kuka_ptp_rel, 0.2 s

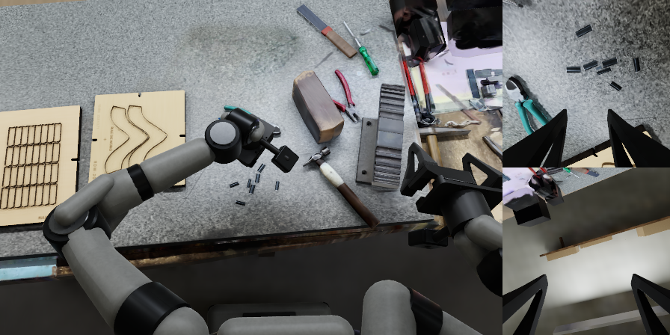R joints 32 73 126 -138 20 -48 -80, 277 -241 428, 93 1 -36, 9 96 28, 89. L joints -62 40 -63 -113 -20 26 -87, 430 46 99, -1 1 -100, -82 58 1, 41. Camera 8 39 1068, 37 1 -93, -2 -100 -2

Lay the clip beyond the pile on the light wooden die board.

L: PTP_REL {A1 -0.28, A2 -2.96, A3 -2.55, A4 4.44, A5 -0.34, A6 -0.34, A7 2.55}
L: GRIP(39.8)
